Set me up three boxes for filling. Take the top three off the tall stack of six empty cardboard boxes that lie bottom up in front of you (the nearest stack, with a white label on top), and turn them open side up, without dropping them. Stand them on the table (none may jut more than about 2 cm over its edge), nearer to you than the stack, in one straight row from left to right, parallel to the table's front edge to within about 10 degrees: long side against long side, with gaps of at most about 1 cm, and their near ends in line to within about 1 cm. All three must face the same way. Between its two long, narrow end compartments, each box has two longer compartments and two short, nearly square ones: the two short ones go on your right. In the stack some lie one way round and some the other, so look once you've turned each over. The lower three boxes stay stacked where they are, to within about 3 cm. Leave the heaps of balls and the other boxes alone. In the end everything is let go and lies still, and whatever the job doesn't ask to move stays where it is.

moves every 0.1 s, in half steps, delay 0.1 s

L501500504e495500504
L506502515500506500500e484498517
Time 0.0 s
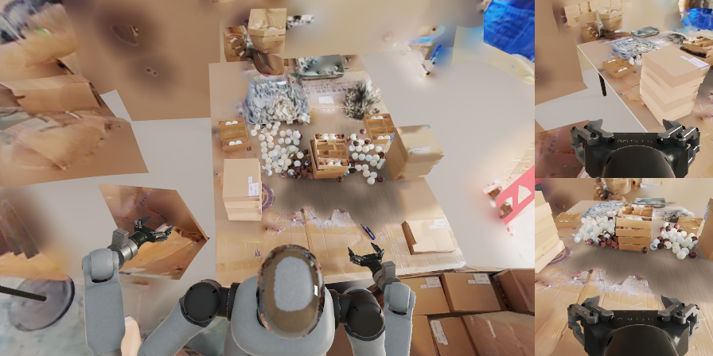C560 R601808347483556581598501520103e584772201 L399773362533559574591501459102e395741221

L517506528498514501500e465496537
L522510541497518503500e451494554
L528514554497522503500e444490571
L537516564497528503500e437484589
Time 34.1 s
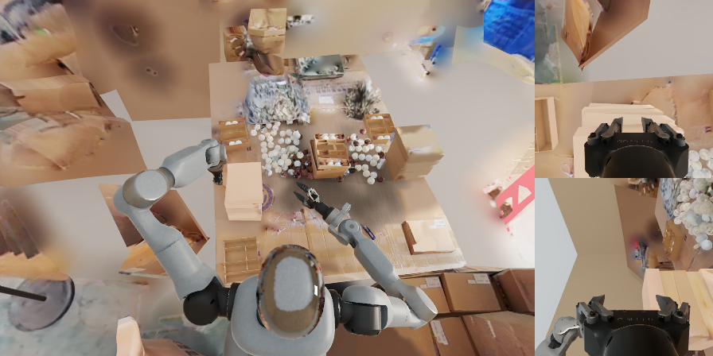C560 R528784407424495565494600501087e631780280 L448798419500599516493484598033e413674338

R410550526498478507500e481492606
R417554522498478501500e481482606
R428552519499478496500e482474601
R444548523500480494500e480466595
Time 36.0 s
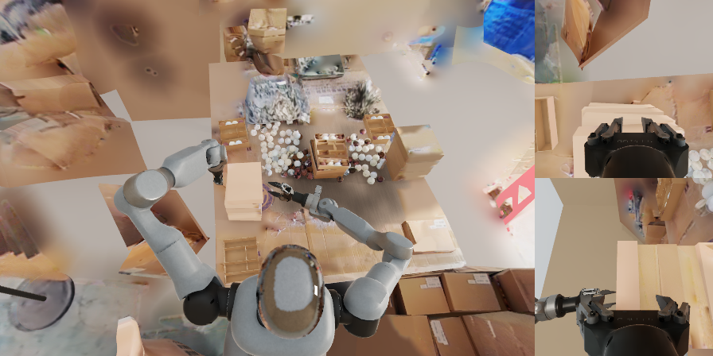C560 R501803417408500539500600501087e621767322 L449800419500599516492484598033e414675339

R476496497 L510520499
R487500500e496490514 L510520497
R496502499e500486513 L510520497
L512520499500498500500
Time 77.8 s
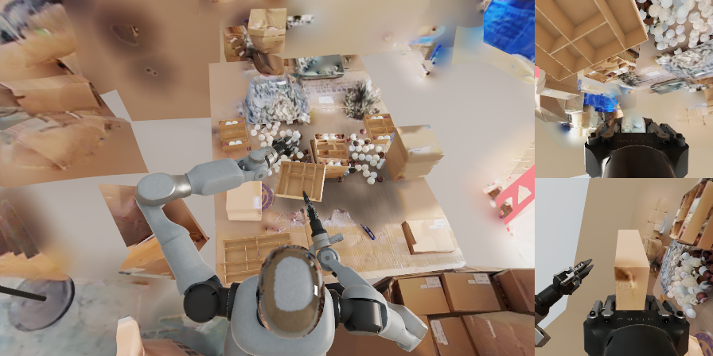C560 R544786399474487596525595520045e623788260 L535753444553542574417507555033e415697351

L533546434465474494500e538510524
L529552423464478498500e538510522
L523552416467482501500e535510519
L517550414470486505500e530510516
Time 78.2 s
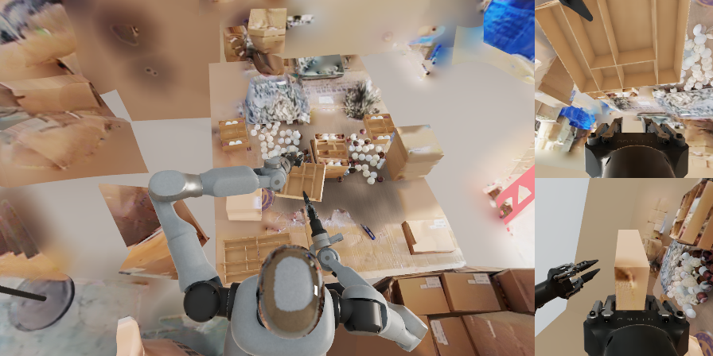C560 R544786399474487596525595520045e623788260 L539765427539562568408521533033e423699356

L511548416471490506500e527510515
L509540422475492507500e524508512
L506530436481494508500e522506510
L506520448485498504500e515506508
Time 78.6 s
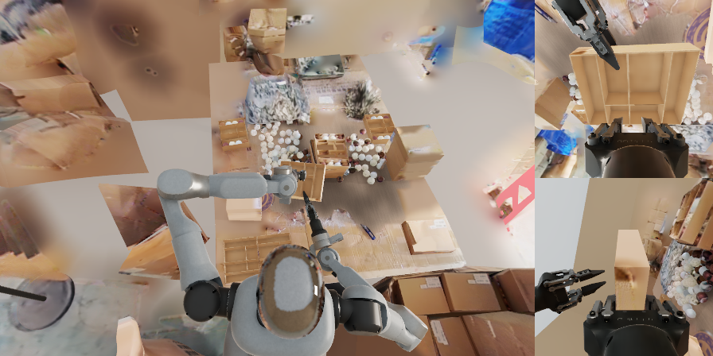C560 R544786399474487596525595520045e623788260 L540773414531574560405520525033e427700358

L504510470490498503500e507504504
L503504489e505502503
L507502494
L504500499
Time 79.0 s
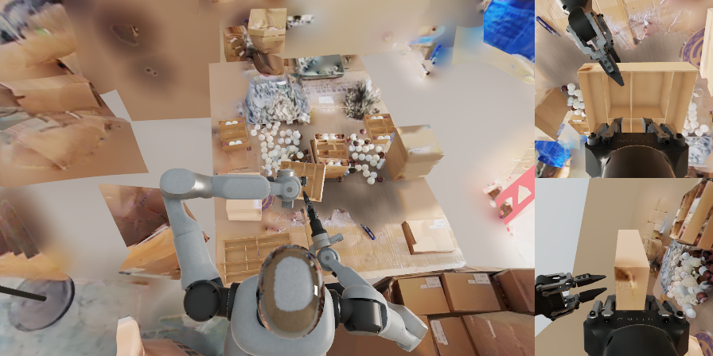C560 R544786399474487596525595520045e623788260 L540774410530577557405520523033e429701359

L504500499
L504500499
L503500497
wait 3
L504508501
L506516505
L506522507
Re488508487 L502522508
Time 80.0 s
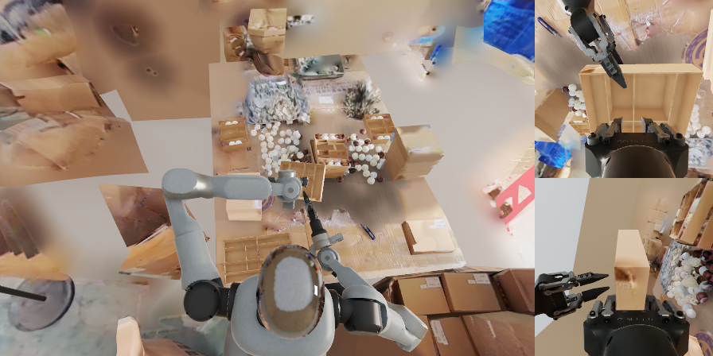C560 R544786399473487596525595520045e623788259 L541777411530577557405520523033e430702360

Re485510486 L504522505
L504522505
L504522505
L504522507
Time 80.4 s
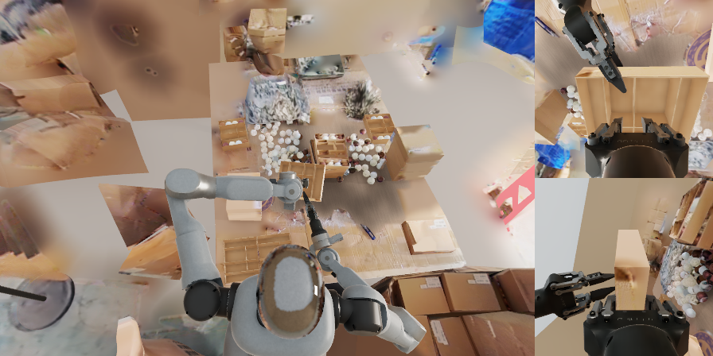C560 R544787399474487596525595520045e622789258 L542781411530577557405520523033e431704361

L502520508
L502516506
Re486508487 L502512506
Re485508486 L501508504
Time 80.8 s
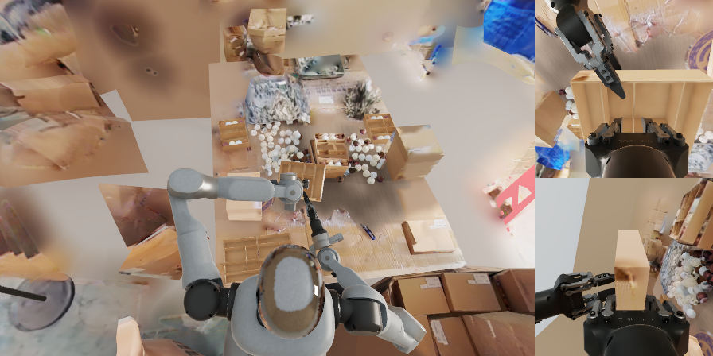C560 R544786399473487595526595520045e621789258 L543784412530577557405520523033e432705361

L499508502
L501510504
L501512504501500498500
L501512504
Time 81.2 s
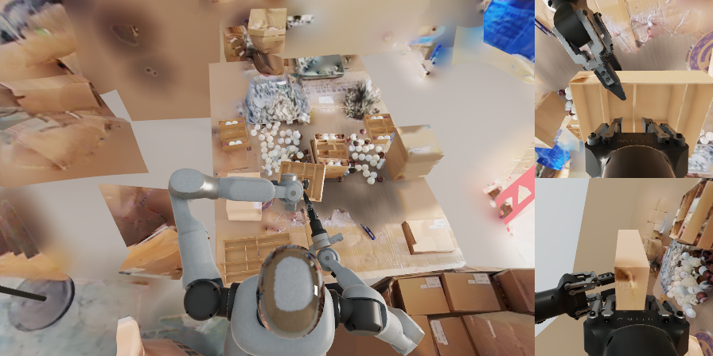C560 R544787399474487596525595520045e620790257 L544785413531576557405521523033e433706362

L499508502
L499504502
hold
L499502502501500502467
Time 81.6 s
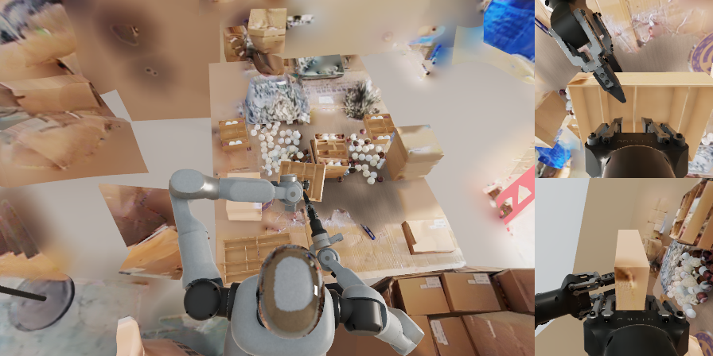C560 R544786399474487596525595520045e620790257 L544786413531576557405521523033e433707362

L499500502501500502467
L498500501500500500477
hold
hold
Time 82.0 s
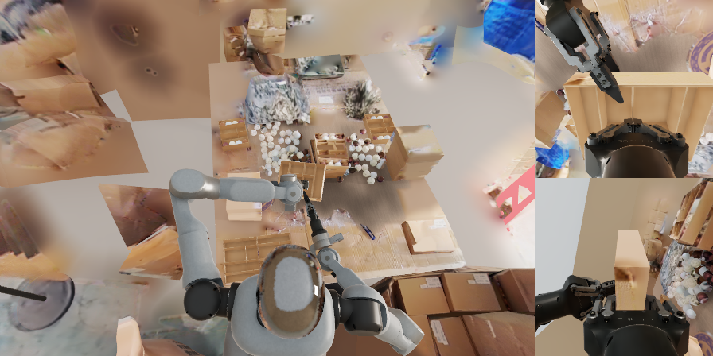C560 R544786399474487596526595520045e620790256 L543787413530576557405521523002e433707362

hold
hold
R500500500500500500536
R500500500500500500536
R500500500500500500531
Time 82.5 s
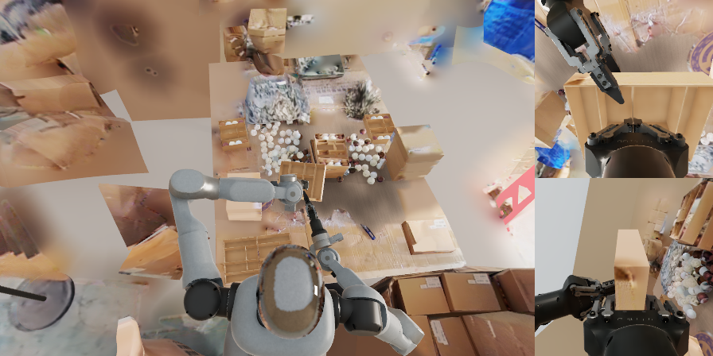C560 R544786399474487596525595520067e620790256 L544786413531576557405521523002e433707362

R500500500500500500513 L497500503
hold
hold
hold
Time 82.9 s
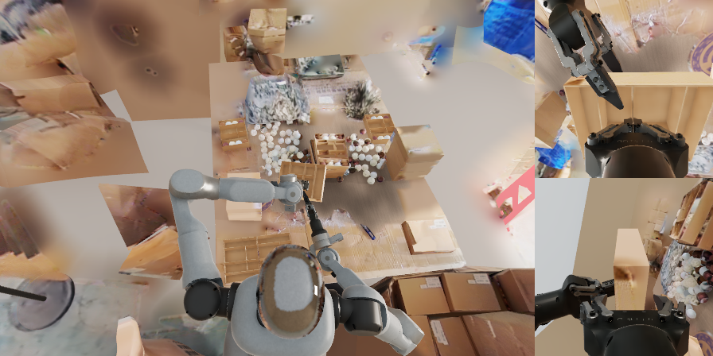C560 R544786399474487596525595520079e620789256 L544786413531576557405521523002e433707362

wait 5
R499502496501498502500e503498495
R497506482498492507500e508490483
R496514464494486514500e516480468
R497510447494480521500e523470456
R499502432494476529500e526460447
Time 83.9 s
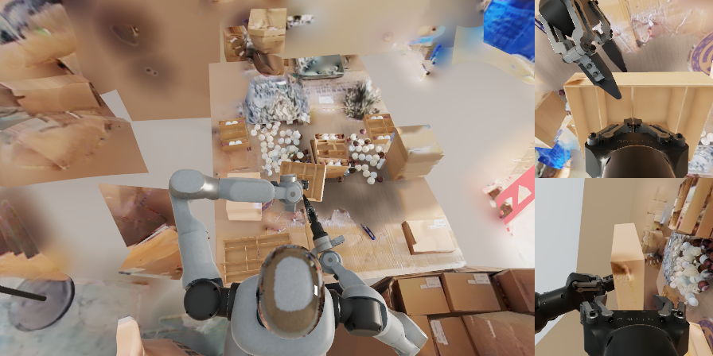C560 R542787392465486593513597519079e623786251 L544786413531576557405521523002e433707362

R511488422494476537500e529450444
R524472418494478545500e533442442
R541456419496482551500e532438447
R557444425497488555500e532434453
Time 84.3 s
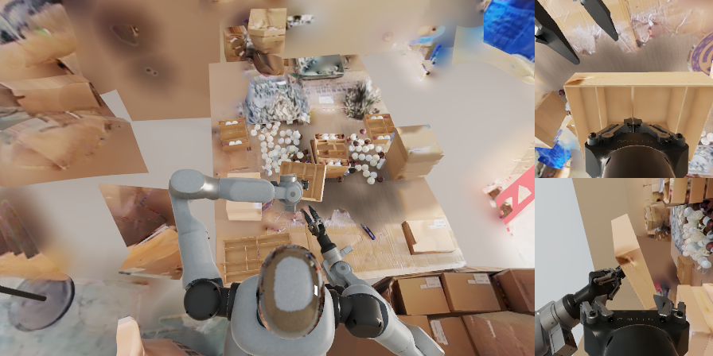C560 R547781376457475587476596516079e629775240 L544786413531576557405521523002e433707362

R573438435500494556500e532434459
R582438447501498554500e528436469
R588446458500502550500e526440476
R582458468500504542500e522448483
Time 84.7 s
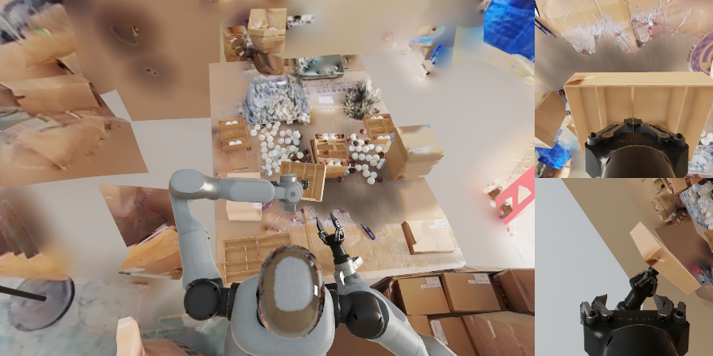C560 R564768365469459586439577515079e634764234 L544786413531576557405521523002e433707362

R564472477498504530500e516462489
R538484489499502517500e508476493
R513492496500500506500e504492499
hold
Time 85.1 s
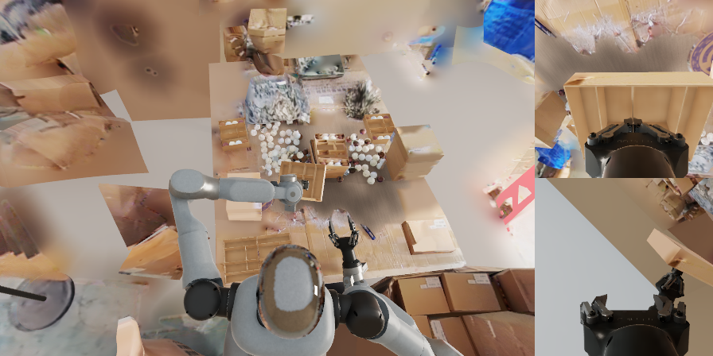C560 R573764362477455586428567516079e636758232 L543786413531576557405521523002e433707362

hold
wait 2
L508506498501504502499e505502503
L527524486504516505499e514508506
L553550468509534508499e526516509
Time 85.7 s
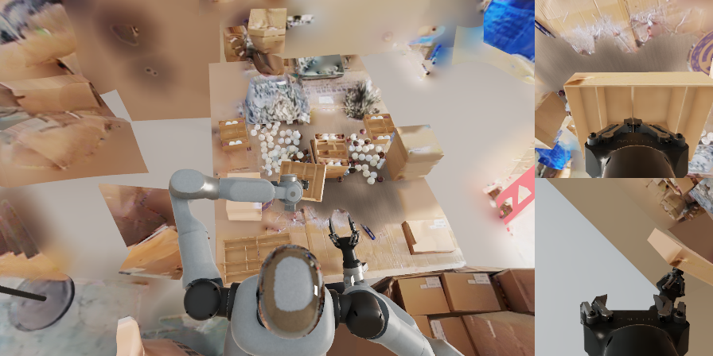C560 R573764362477455586428567516079e637757231 L546787413532576557406519528002e435708362

L570582440508550512499e535524513
L576606409507562517499e541532513
L573624381504570520499e548536513
L557640352498574523499e551540512
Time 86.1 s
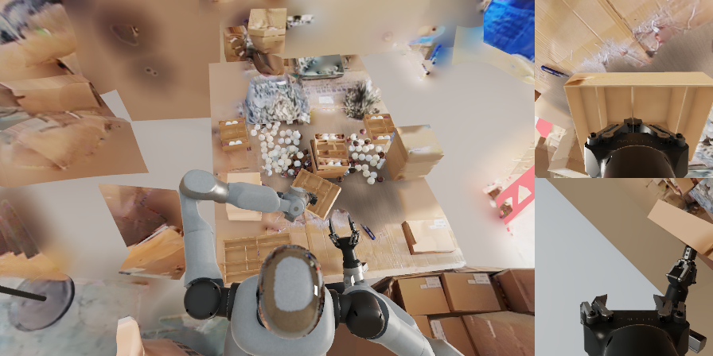C560 R573764362477455586428567516079e637757231 L561807396547577544426507566002e442713365

L534644338497576524499e551540510
L508640333495572524499e550540506
L483630342493564527499e547538505
L470608361493554525499e540534503
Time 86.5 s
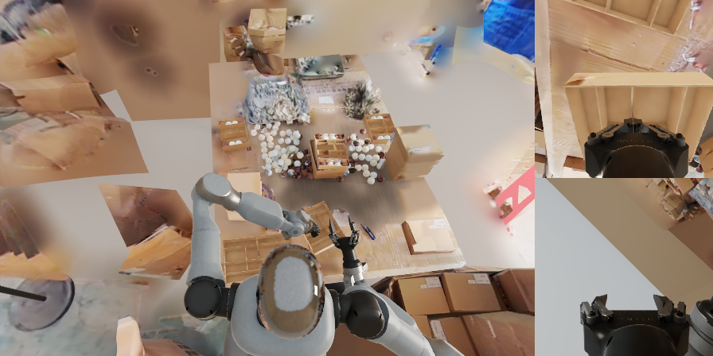C560 R573764362477455586428567516079e637757232 L565835362548586516469500595002e451721366

L468580397493540519499e530524502
L476546440497524511499e519514501
L489518476499508504499e508506500
L499504490
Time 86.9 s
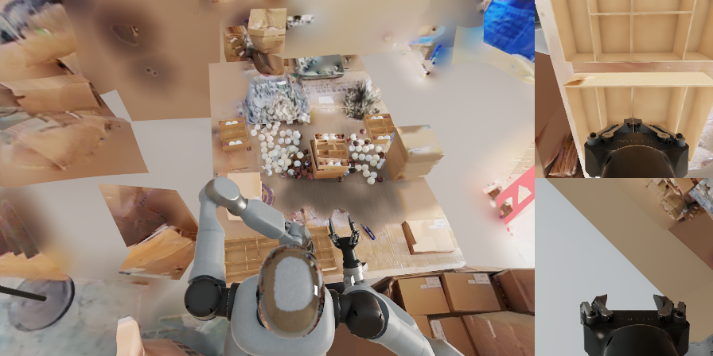C560 R573764362477455586428567516079e637757232 L560846349542591505488500599002e456725366

L500502494
L500502494
L500502494
L500502494
L501502496
hold
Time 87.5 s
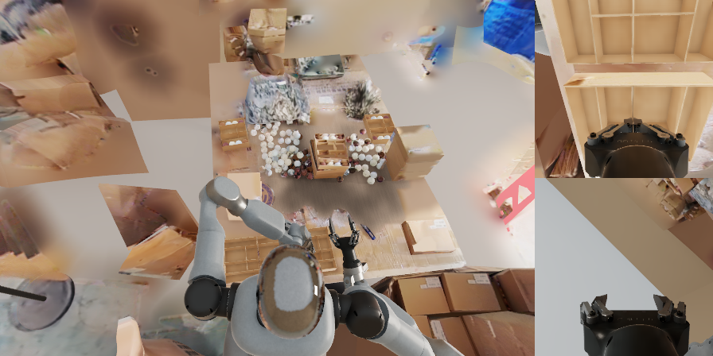C560 R573764362477455586428567516079e637757231 L560846349542591505488500599002e456725366

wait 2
L496504499
L489510499
L485514498
L484512501e500494500
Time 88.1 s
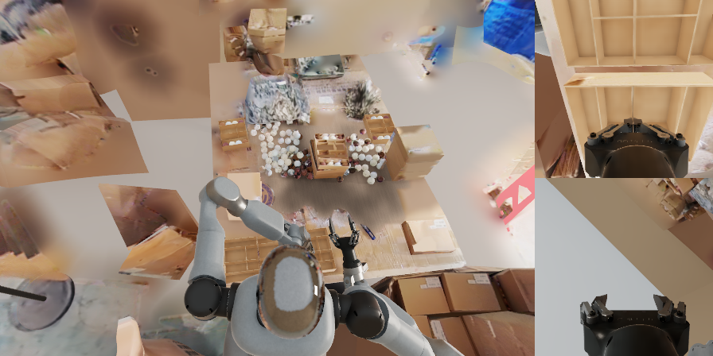C560 R573764362477455586428567516079e637757231 L558848348542591505488500599002e456725366

L490508501e504490501
L492506502
L494506500
L492506500
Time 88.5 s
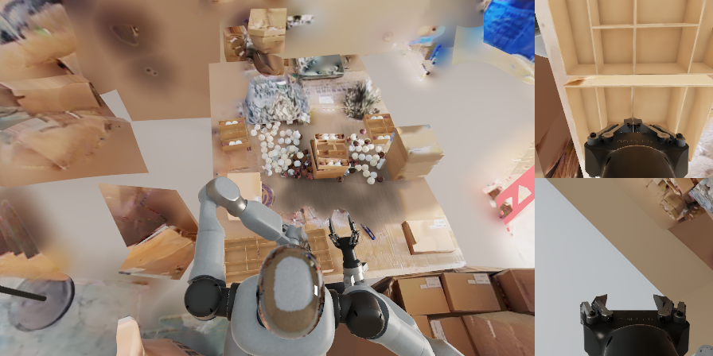C560 R573764362477455586428567516079e637757231 L557849348542591505488500599002e456725366

L492504500500498500499
L494506502
L499510502
L499506502500500500533
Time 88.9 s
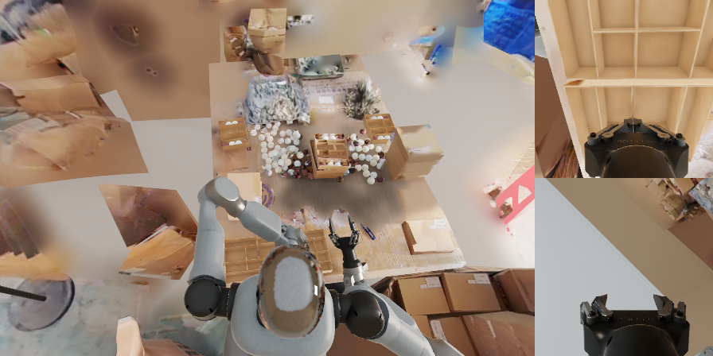C560 R573764362477455586428567516079e637757231 L556851347542591505487501599002e455725366

L499502504500500500533
L501500504500500500526
L500500506500500500508
L499500504
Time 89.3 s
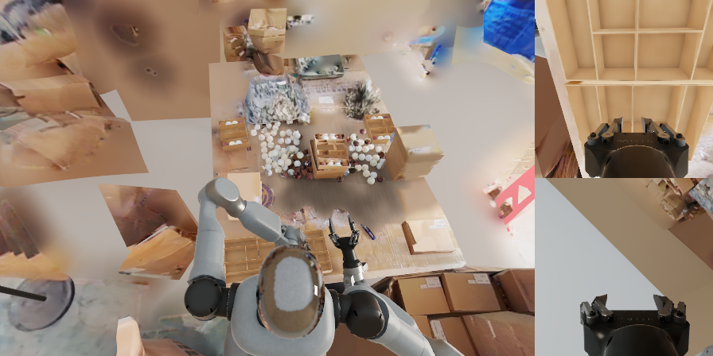C560 R573764362477455586428567516079e637757231 L556851347542591504487501599033e455725366

L499500504
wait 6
L493462506e487472500
L481380512500498500500e453412497
L476314503e429368485
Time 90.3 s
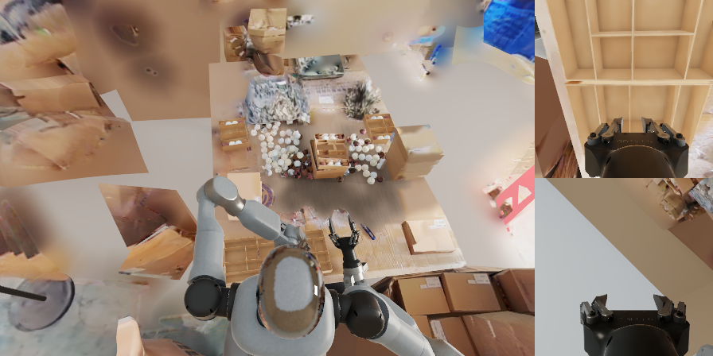C560 R573764362477455586428567516079e637757231 L552836350541591505485501599033e450716365

L483338486e440390480
L492426479e473452487
L496488485
L498502494
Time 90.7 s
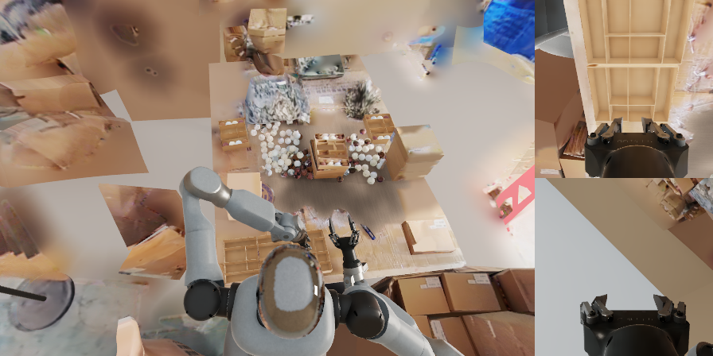C560 R573764362477455586428567516079e637757231 L551821349542591505487501599033e444704364

L499502496
L499502496
L499502496
hold
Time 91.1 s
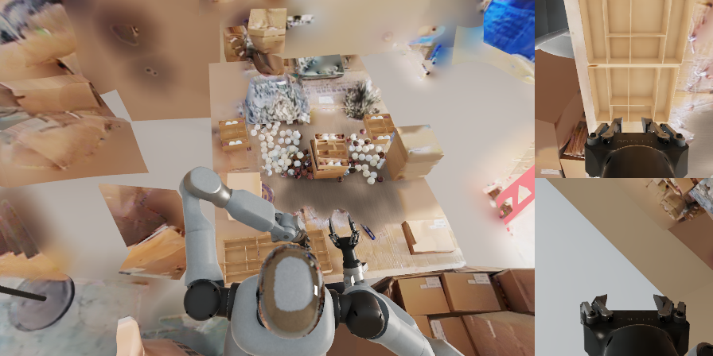C560 R573764362477455586428567516079e637757231 L551821349542591505487501599033e444704364

hold
hold
hold
hold
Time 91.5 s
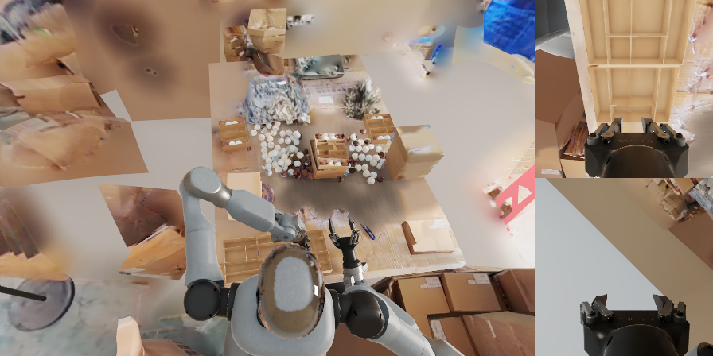C560 R573764362477455586428567516079e637757231 L551821348542591505487501599033e444704364

hold
hold
hold
hold
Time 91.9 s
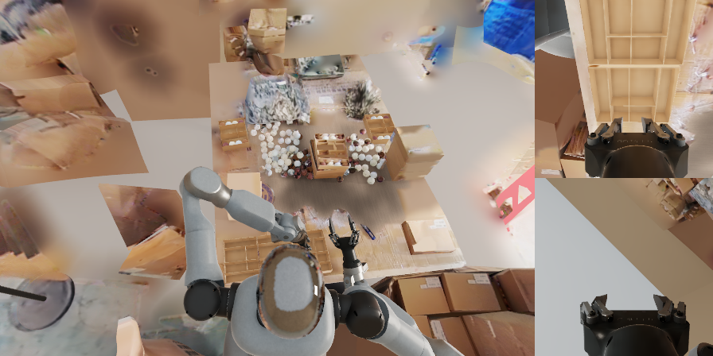C560 R573764362477455586428567516079e637757231 L551821348542591505487501599033e444704364

done
